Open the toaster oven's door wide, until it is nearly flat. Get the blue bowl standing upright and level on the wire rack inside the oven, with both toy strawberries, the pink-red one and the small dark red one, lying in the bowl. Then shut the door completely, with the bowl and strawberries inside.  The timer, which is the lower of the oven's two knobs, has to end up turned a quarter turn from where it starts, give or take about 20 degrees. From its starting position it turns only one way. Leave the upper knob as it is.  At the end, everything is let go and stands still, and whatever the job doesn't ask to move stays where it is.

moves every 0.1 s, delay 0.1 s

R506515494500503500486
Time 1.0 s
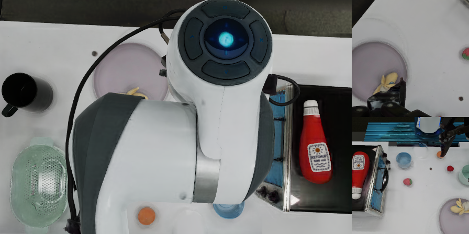C587 R512653270506600502562498421085e503574148

R512531487500505501486
R520551480500508501487
R522557476500510501500
R522560475500510501500
R522559476501510501500
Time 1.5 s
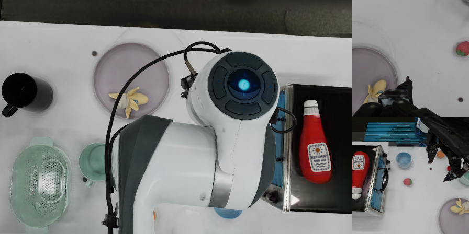C587 R520674261505600499551497414071e504573144

R523558476501510502500
R523559476500510502500
R523559477500510502500
R522560478500510501500
R522560478500510501500
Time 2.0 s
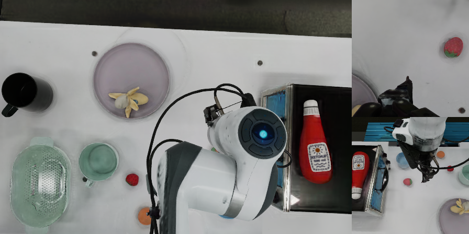C587 R532705248502600498534497406071e507574146

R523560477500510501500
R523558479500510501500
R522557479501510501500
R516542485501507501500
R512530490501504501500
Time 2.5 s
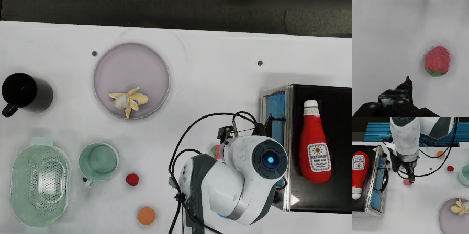C587 R544735236499600497516497401071e511577157

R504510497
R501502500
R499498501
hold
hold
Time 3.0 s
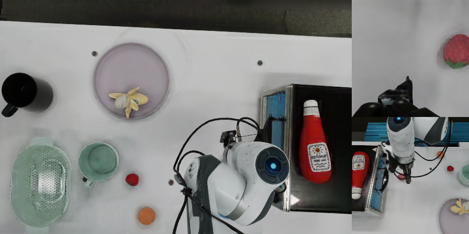C587 R546740234499600497513498401071e513579161

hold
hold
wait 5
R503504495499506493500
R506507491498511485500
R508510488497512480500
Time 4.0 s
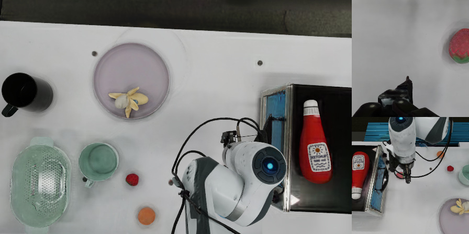C587 R546741233504600496507496400071e512579161

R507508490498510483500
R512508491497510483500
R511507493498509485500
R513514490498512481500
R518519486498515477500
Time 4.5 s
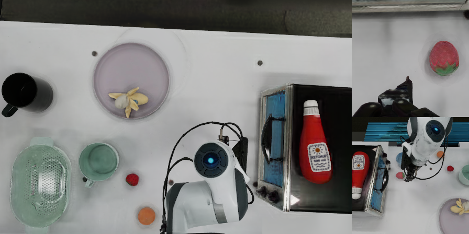C587 R549745227531594487485492401071e506582167

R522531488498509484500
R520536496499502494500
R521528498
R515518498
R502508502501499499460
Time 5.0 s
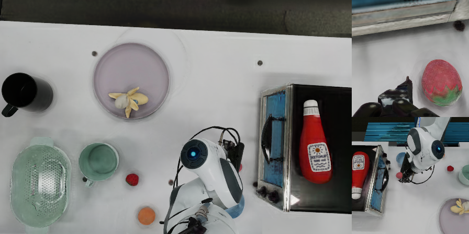C587 R558759221544587480473492404071e500591181

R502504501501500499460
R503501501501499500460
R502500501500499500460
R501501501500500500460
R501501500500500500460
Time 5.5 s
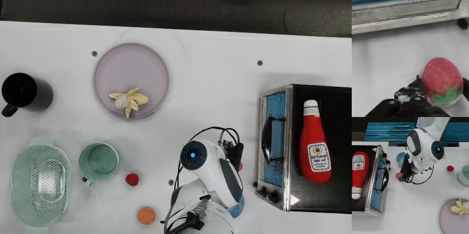C587 R558760221545587481474493404046e500592183

R501501500500500500460
R501501500500500500460
hold
R497486502
R493471503
R489456499498491503490
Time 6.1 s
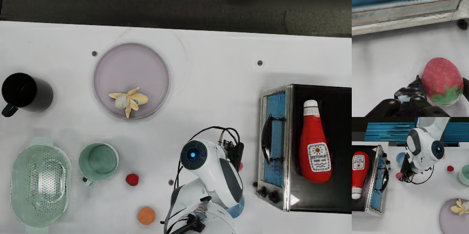C587 R558757222545588482473494404046e501590180

R487453493496483507490
R491468483494471513490
R496481477492461517490
R496495473492458520490
R495497474492455521490e515491466
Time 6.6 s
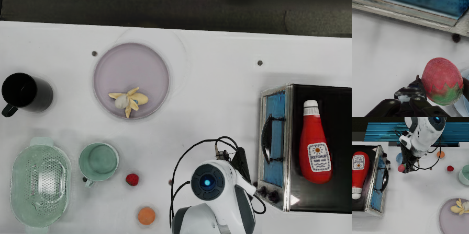C587 R553741216534594491519483403046e508577156

R493496473491450523490e510492468
R494496468490443525490e509494471
R494496464489436528490e508495475
R492496459488429532490e507497482
R491496457488425535490e506499490
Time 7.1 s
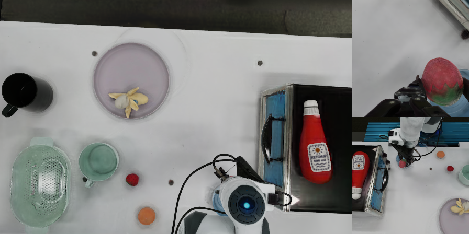C587 R552740207516598492567483428046e512574147

R489495457488422537490e506500499
R488495462490429536490e505502504
R487495466492436533490
R489496476495450527490
R492497484497465520490
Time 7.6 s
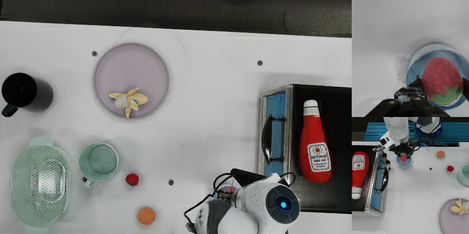C587 R550739196497598482598500482046e513574146

R495498492499481512490
R500500499500496504490
R502502501
R502501500
R502501501
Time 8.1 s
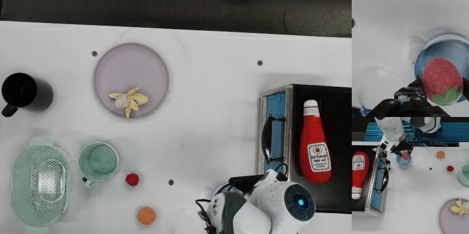C587 R548739193487597479599515505046e514575147

R502501501
R502501501
R502501501
R502501501
R502501501
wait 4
R502515499
R503530498
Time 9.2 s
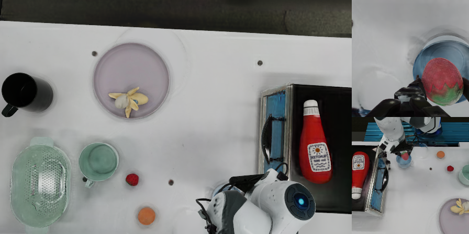C587 R548739193487597479599515505046e514575149

R503539498
R500535501
R499522503
R500516501
R501508501501501500514
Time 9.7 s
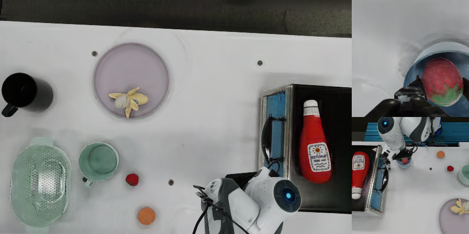C587 R549755193487597478599514505046e514582166

R500503501501501500509
R500500501500500500509
hold
hold
hold
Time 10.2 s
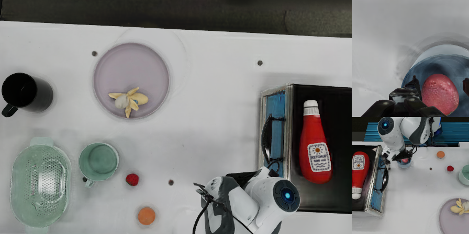C587 R549756193487597479599514505054e515583168

hold
hold
hold
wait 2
R501484501
R502467503
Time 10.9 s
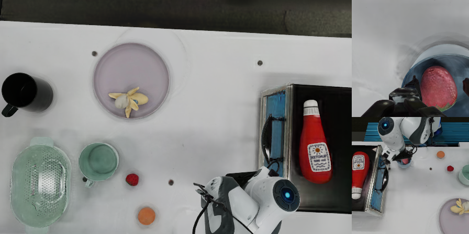C587 R549756193487597479599514505054e515582165

R497451506501499500500
R492450505501498500500
R473470506500493499511
R457487508499489499511
R440502512499485499510
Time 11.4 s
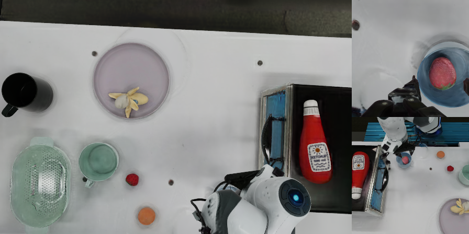C587 R543737197489597478598514512060e512574146

R437504514500484499500
R436503514501484500500
R435503513501485500500
R435504514501485500500
R435504514500484499500
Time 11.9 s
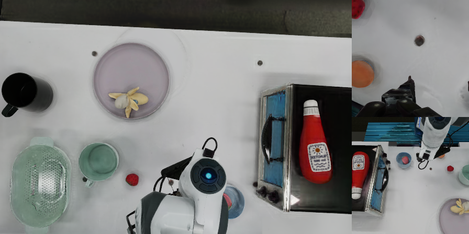C587 R511738204498597476590512541065e505574147

R436505515500485499500
R436504515500485499500
R439503513500485500500
R441503512499486500500
R455503509499490500500
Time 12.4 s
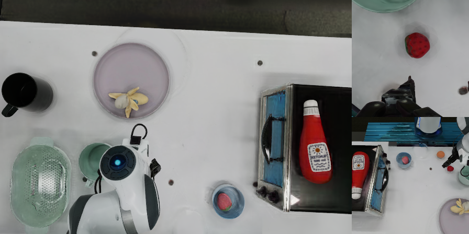C587 R478740212507597477574510566065e494576154

R469502507499493500500
R488501503500497500500
R497500501
hold
hold
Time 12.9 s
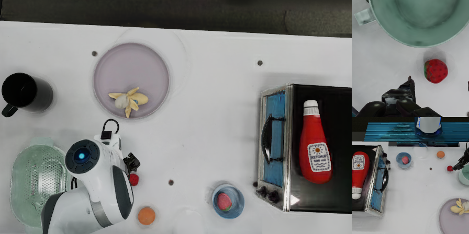C587 R467741214509597477569511572065e488579159

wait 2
R503517497500496501495
R506534494500492502495
R507546492500494502500
R504543493
R500528495
R499519496
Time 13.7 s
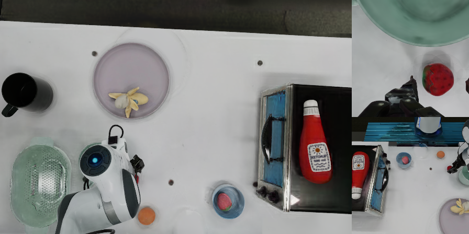C587 R471758211509597477563512577060e484584169

R499508498500500501460
R499503499500500501460
R499500500500500500460
R498500500500500500460
R498500500500500500460
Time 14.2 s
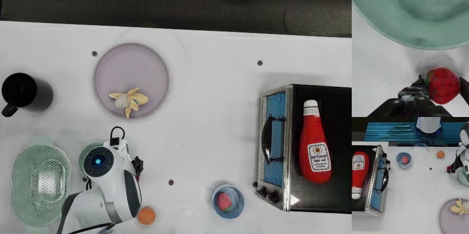C587 R471761210509597477562512577038e483587172

R499500500500500500464
R499500500500500500464
R498483502500500500464
R498466504
R505449503500499500490
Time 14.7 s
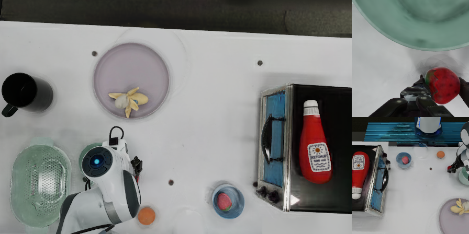C587 R470758211509597478562512578036e484585169

R514448500499498500490
R536469492499494500490
R552486488499491500490
R565498484500490500490
R565497486501489501490
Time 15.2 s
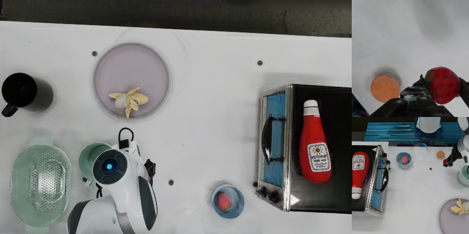C587 R486741208511597477554513583036e495576153

R565496485501489501490
R566498484500489500490
R566498484500489500490
R566498486500489500490
R566497486501489501490
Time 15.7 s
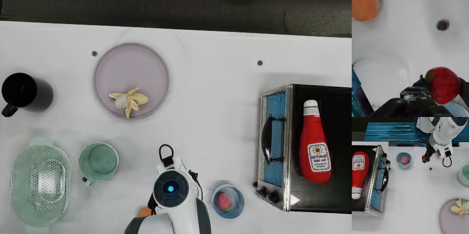C587 R520740200515597479536514592036e505573144

R566498485500488500490
R563498485500489500490
R561498486500490500490
R547499490501492501490
R534499493501494500490
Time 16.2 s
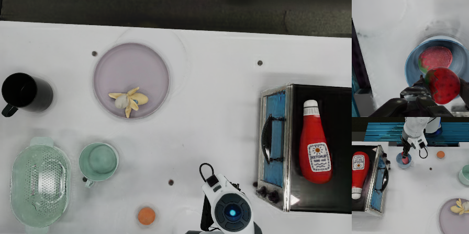C587 R553739191518597483517514597036e512573139

R513500498500497500490
R504500501
hold
hold
hold
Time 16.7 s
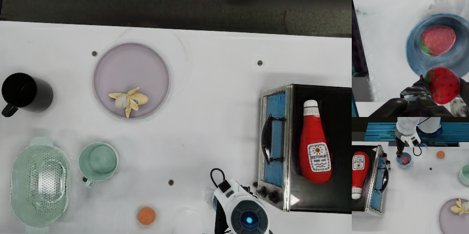C587 R559739190519597484513514598036e514573139

hold
R498511501500490502490
R498522502500481505490
R498533501501488504490
R502534500501497501490
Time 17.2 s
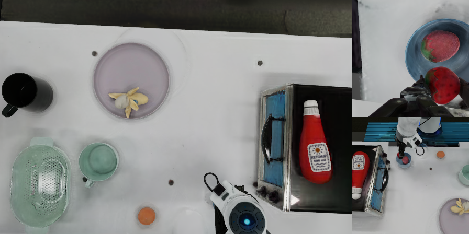C587 R558745190517598486498515599036e514574145

R501526502
R500518502
R500507501500500500514
R500502501500500500512
R500500501501500500512
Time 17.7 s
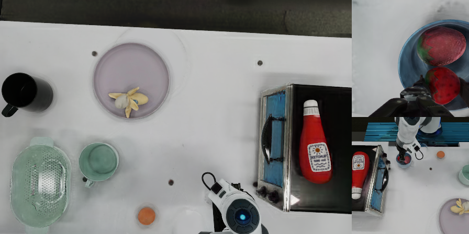C587 R558755190517598486496515599038e515579160

R500500500501500500507
hold
hold
hold
hold
hold
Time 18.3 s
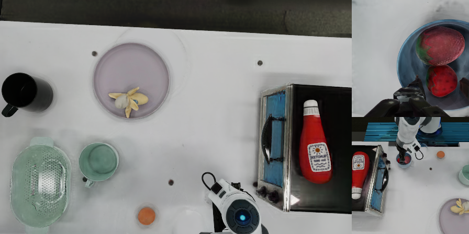C587 R558755191517598487496514599047e515579159

hold
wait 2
R498483501
R497465502
R498445510500501499500
R500439517
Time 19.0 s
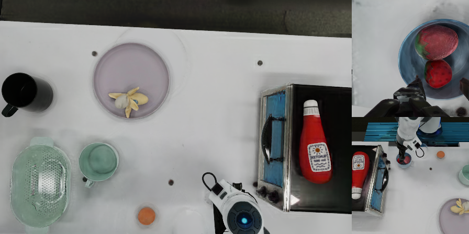C587 R558746192518598488496513599047e514576150

R507449536501502497460
R513458548502503496460
R517465555503503495460
R516464554503503495464
R516462553503502495474
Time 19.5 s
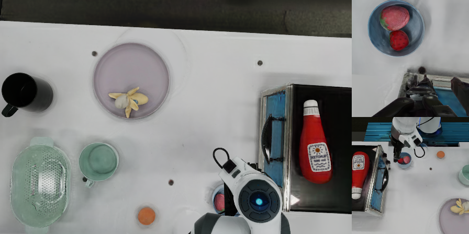C587 R564721214524597493501507600021e512573135

R515464552503502495483
R515465552503503495493
R515466551502503496500
R511474538501502497500
R507482527501502498500
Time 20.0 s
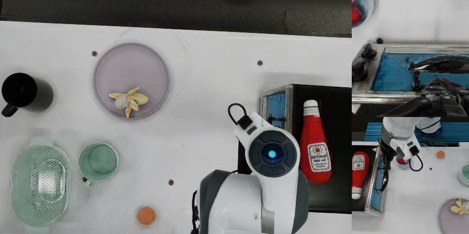C587 R574703240533594497506501600000e510574144

R501494510
R499498503
R497501500
R497501501
R498500500
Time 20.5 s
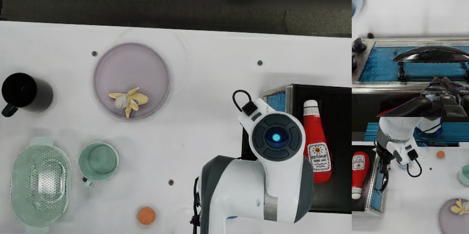C587 R575699245534594498507500600000e510575148

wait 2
R505516501500499504500
R511533502500499508500
R515541504500500508500
R511534505500500504500
R503524504
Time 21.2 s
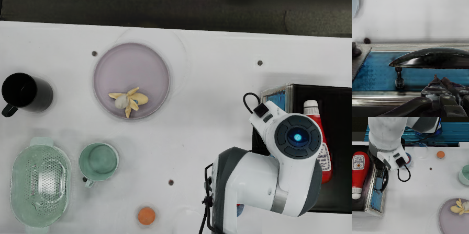C587 R580712245527596497507501600000e511577156

R505522501
R495516501501499498500
R482508503501499496500
R467505502500500493500
R466508500500501491500
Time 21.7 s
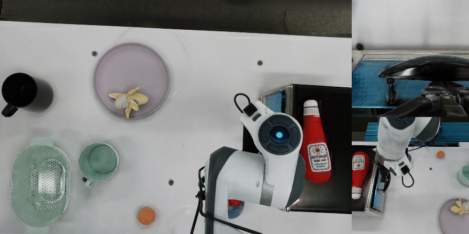C587 R576720246530595498506500600000e510579162

R466515500499500489500
R466519501500500489500
R469525502500500489500
R471528501500500488500
R476532502500500488500
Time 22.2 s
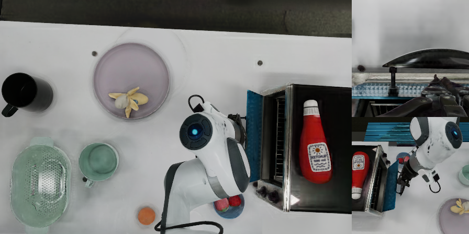C587 R558730246546588497506500600000e502582167

R479533502500500488500
R486533503500501490500
R489533503500501490500
R494527503499500492500
R497521503500500493500
